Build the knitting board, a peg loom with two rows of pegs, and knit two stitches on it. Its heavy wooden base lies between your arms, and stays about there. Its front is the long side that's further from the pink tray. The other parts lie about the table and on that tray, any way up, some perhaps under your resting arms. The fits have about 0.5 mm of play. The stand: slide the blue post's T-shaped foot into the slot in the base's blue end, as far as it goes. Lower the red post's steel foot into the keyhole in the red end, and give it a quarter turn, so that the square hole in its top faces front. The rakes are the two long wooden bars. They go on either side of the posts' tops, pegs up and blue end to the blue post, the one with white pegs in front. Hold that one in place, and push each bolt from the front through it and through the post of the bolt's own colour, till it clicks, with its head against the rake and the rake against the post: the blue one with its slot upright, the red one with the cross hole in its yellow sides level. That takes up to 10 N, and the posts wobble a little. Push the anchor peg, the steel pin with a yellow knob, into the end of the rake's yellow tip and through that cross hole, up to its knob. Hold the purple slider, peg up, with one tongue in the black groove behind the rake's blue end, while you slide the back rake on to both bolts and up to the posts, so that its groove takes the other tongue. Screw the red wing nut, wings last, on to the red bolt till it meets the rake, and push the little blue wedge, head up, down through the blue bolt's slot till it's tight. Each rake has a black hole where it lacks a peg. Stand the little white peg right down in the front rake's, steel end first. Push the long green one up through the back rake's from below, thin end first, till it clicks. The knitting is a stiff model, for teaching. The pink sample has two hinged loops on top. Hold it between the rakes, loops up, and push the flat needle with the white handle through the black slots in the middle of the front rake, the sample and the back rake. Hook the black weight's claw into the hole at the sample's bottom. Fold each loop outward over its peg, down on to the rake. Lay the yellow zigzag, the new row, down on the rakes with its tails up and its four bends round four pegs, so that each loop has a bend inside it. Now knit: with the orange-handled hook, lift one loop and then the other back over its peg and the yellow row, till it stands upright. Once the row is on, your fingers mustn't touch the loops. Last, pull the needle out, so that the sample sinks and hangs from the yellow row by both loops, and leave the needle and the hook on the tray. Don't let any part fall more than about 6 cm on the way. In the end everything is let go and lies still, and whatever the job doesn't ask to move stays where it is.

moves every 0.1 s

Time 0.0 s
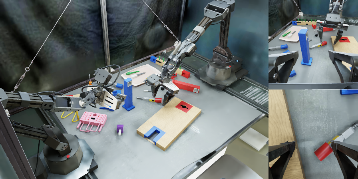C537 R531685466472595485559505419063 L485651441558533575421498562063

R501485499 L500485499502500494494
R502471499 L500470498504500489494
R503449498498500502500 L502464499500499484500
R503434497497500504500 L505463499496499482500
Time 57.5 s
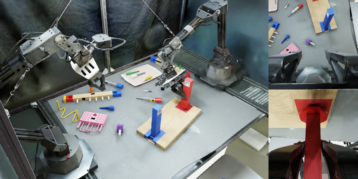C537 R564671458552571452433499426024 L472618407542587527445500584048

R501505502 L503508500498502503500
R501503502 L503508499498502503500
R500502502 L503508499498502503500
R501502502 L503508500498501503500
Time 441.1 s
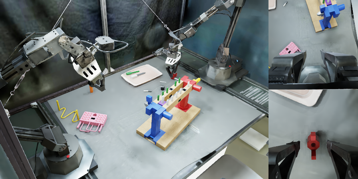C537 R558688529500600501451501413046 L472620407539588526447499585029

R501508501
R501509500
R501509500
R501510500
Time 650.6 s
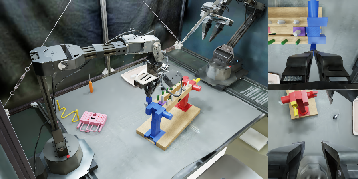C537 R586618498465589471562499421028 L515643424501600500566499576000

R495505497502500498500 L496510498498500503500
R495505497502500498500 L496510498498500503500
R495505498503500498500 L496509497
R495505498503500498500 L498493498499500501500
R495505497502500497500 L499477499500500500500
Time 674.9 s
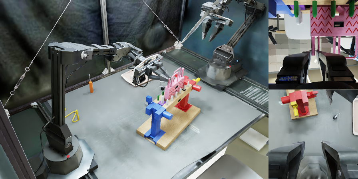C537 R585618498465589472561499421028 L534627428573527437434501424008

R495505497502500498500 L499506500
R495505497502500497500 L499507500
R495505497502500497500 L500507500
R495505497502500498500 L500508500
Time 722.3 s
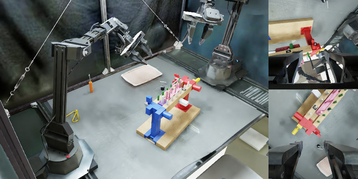C537 R562607465484597484599516500036 L519635478570570486451532419044

R497505502 L503499500
R497505502 L503500500
R497505502 L503499501
R497504502 L503500501
R497505502 L502500501
R497505502 L503500501
R498505502 L503500500
R498505502 L503500501
R498505502 L503500501
R497503502 L503500501
R498503502 L503500501
R498503502 L502500501
R498502501 L502500501
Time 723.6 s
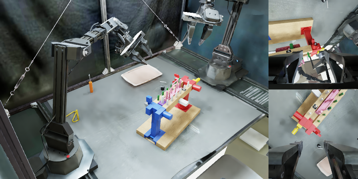C537 R562607465485598484599515500036 L519634478570570486451533419044

R498503501 L503500501
R498503501 L503500500
R498503501 L503501500
R498503501 L503500501
R498503501 L502501501
R498502501 L502501501
R499502500 L502501501
R500502500 L502500500
R500502500 L502501501
R500502500 L502501500
L502501500
L503500500
L502501501
L502501500
L502501501
L502501501
R506496511498508500500 L499506513508498504500
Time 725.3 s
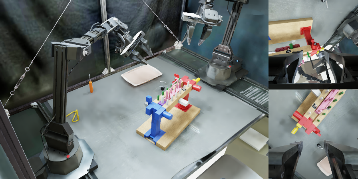C537 R562608465485598485599515497036 L519635479569571487451534420044

R511493522495515500500 L496511525515495507500
R509491520495512501500 L498508521513497506500
R509493520495512501500 L497506520513497505500
R510495518496512500500 L495506521513497506500
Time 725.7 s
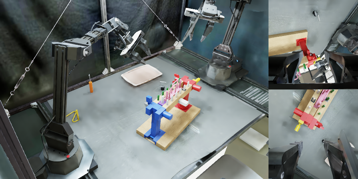C537 R566606472482597483597515480036 L517638486564577501452541422044

R511494519495512500500 L495506521513497506500
R507497512497508500500 L498503513509499504500
R505499510497506500500 L498502511508500503500
R505500509498506500500 L498502511508500503500
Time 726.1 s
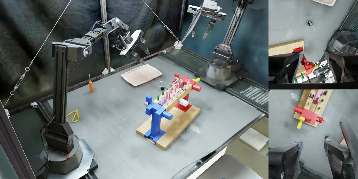C537 R569605477480596481594514470036 L515640492561579510452547426044

R505499509497506500500 L497502511508499504500
R505500508498506500500 L497501510507499503500
R504500508498505500500 L499501508506500503500
R504500507498505500500 L498501508506500503500
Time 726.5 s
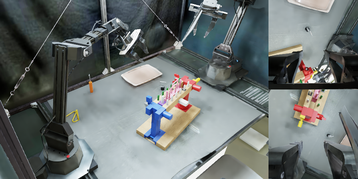C537 R571605480478595480592513463036 L514641495558580517452550428044

R503500507498505500500 L498502508506500503500
R502500505498504500500 L500501506506500503500
R501500503 L500501504504500502500
hold
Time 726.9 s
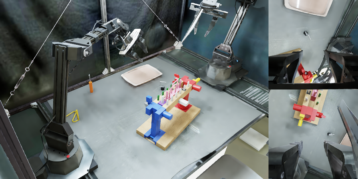C537 R572605481477595479590512459036 L513641497556580521451552430044

hold
hold
hold
hold
hold
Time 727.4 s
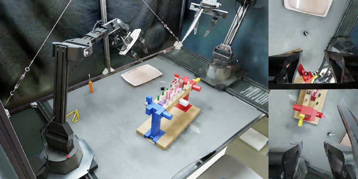C537 R572605482477595479590512459036 L514641497555580521451552430044

R506502509498507500500 L495500512508499503500
R513504519495515500500 L490502524514498507500
R518507525492519500500 L487502531518498509500
R518510527492520500500 L485501533520498510500
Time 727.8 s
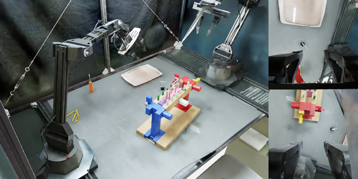C537 R576606488474594477581508442036 L510642505548580535447559439044

R518516525492520500500 L485500532520499510500
R518521523492519500500 L486499531520500511500
R515529519493516500500 L486498530520500510500
R512535515494513499500 L487498528519501510500
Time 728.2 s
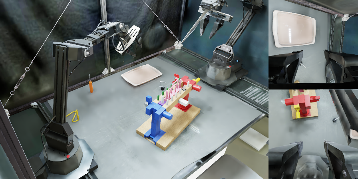C537 R583614496468591473566501425036 L505642516539575554440565454044

R506528509497508499500 L491498520513501507500
R502515504499504499500 L492498519513501508500
R499506500 L491498522516502510500
R499503499 L491497525518503511500
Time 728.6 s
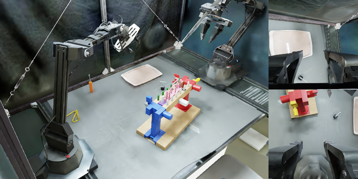C537 R585619498466590473561499421036 L502639523533567567433566467044

R498502499 L491496525519504511500
R499501499 L494497523518505512500
R499501499 L496497522518506512500
R498502499 L498498520518507512500
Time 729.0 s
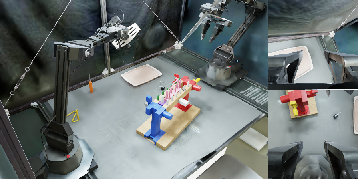C537 R585619498466590473561499421036 L500636531529554579423562487044

R499501499 L500498518518508512500
R499501499 L503499515517508512500
R499501499 L504499514517509512500
R499501499 L507500511516510512500
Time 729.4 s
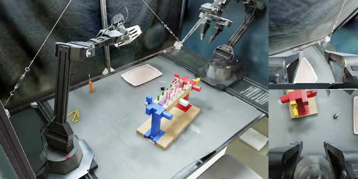C537 R585619498466590473561499421036 L501633536531540586414551508044

R499501499 L509501509516511511500
R498502499 L511503507515512511500
R498502499 L513505505515513511500
R499501499 L514508502514514511500
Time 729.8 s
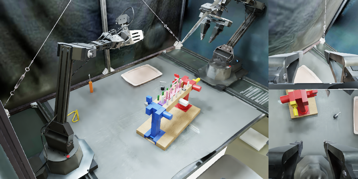C537 R585619498466590473561499421036 L506633538540527587411535530044

R499501499 L516511500513515510500
R499502499 L516514497512515510500
R499501499 L515517495511516511500
R498502499 L516521492510516510500
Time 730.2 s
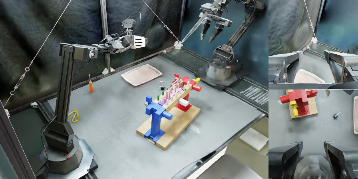C537 R585619498466590473561499421036 L513636536554520582416518551044

R498502499 L515523490509517509500
R498502499 L515527487507518509500
R499502499 L514530484506518509500
R498502499 L513534481505518508500
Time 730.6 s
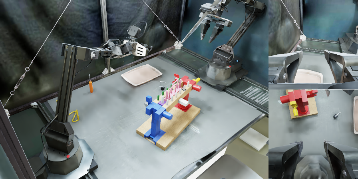C537 R585619498466590473561499421036 L521643530570519569429502571044

R499501499 L513535479504519507500
R498502499 L507527487502513505500
R499501499 L503527487500511504500
L504531483500513505500
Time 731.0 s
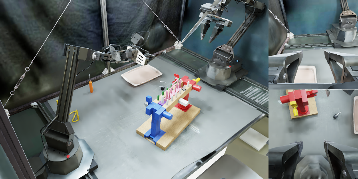C537 R585619498466590473561499421036 L525652523580521556444495583044

R499502499 L503529484499512504500
R499501499 L502531482498512504500
R499501499 L500533480498513504500
R499501499 L499534481497512504500
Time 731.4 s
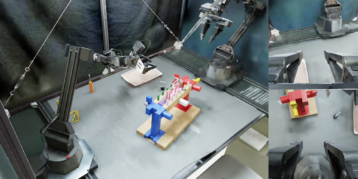C537 R585619498466590473561499421036 L528661515587526541460492591044

R498501500 L498535480497512503500
R499501499 L497536478496512503500
L496538478495512503500
L496537480495511503500
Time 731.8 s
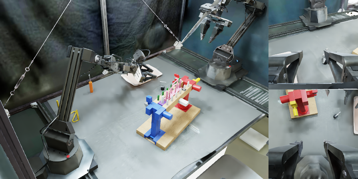C537 R585619498466590473561499421036 L529672507592531525476493597044

L496533484495509502500
L497528488495507502500
L497522492496505501500
L497513498498503500500
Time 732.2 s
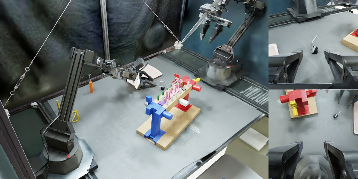C537 R584620498467590473561499421036 L529682501593534514486497599044

L500510501
L502508504499500500500
L503509504
L504508504
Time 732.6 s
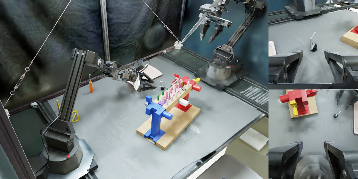C537 R584620498467591473561499421036 L530684501593535513487497599044

L506508502498500500500
L507507501
L507507501
L505506502
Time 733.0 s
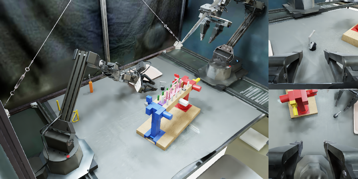C537 R584620498467591473561499421036 L531687500593536512488498599044

L503504503
L501501504
L500501504
L500500504
L500501503
L500500504
L500500504
L500501504
L501500503
L501500503
L501501502
L500501502
L500501502
L500501502
L507504503
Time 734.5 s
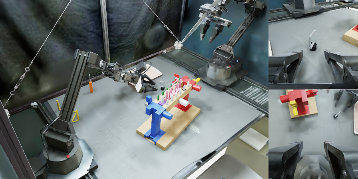C537 R584620498467591473561499421036 L532687501593535512488498599044

L513506503
L513505502
L513504501
L511504503
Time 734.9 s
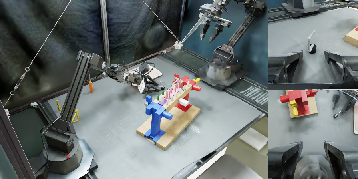C537 R584620498467591473561499421036 L536689501593535512488498599044

L510505504
L508503503
L508502503
L508502503
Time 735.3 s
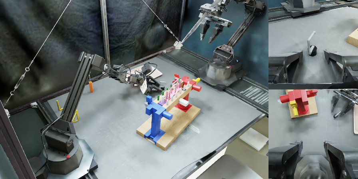C537 R584620498467591473561499421036 L539690501593535512488498599044

L508503503
L508502503
L505501503
L503501503
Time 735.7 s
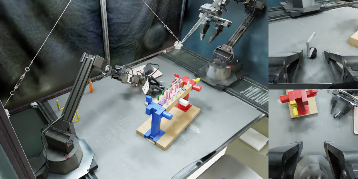C537 R584620498467591473561499421036 L541691502593535512488498599044

L501501503
L500500503
L500500502
hold
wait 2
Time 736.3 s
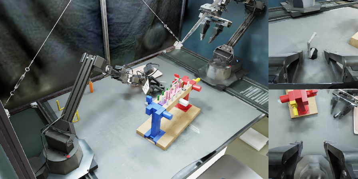C537 R584620498467591473561499421036 L542691502593535512488498599044

L500500501499500499460
L500500500499500499460
L500500501500500500471
L500500501500500500480
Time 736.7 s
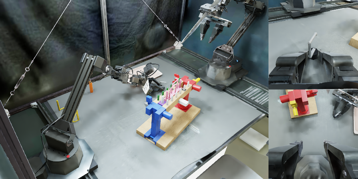C537 R584620498467591473561499421036 L542691502593535512487499599021

L500500501500500500480
L499499502500499500480
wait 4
L499489500
L499477500
L498460496501502500490
L497446493502504500490
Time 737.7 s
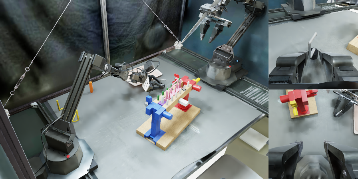C537 R584620498467591473561499421036 L542685501593536511488500599021

L493453481502507500490
L489464470502510501490
L487475465502512501490
L485481463501512501490
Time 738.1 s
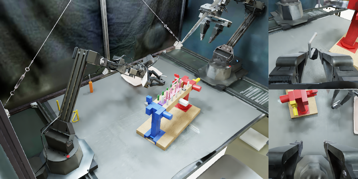C537 R584620498467591473561499421036 L540674491593537500500499600021

L484486462501511501490
L484490462501511501490
L485492461501511500490
L487493460501511499490
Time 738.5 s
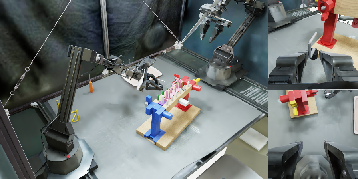C537 R584620498467591473561499421036 L535672476592538487514499599021

L488495459501511499490
L490496457500510499490
L493497456499510499490
L496497459499509498490
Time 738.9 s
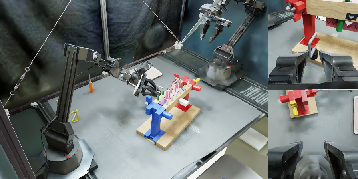C537 R584620498467591473561499421036 L532672463590537477525499597021

L499500463499508498490
L501499469499506499490
L502499475499504499490
L502499479500504499490
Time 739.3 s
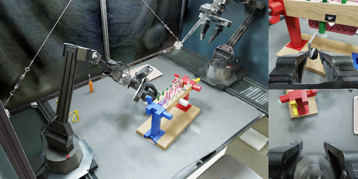C537 R584620498467591473561499421036 L533672453588536470532499595021

L501499485
L502499489
L503499490
L504500490
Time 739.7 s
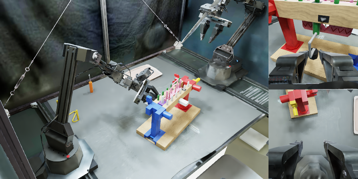C537 R584620497467591473561499421036 L534672449588536469534499594021

L504500489
L504500490
L503501490500501499490
L502500492
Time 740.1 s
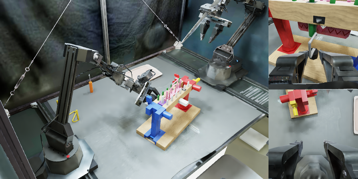C537 R584620497467591473561499421036 L535673447588536468534499594021

L501500495
L500500497
L499500497
L499500497
L499499498
L499500498
L500499498
L500499498
L500499498
L499500497
L500499498
L499500498
L499500498
L501500495
L503500493499499500490
L503500495
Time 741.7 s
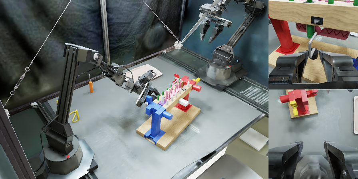C537 R584619498467591473561499421036 L536673445588535469534499594021

L502499496
L500499498
hold
hold
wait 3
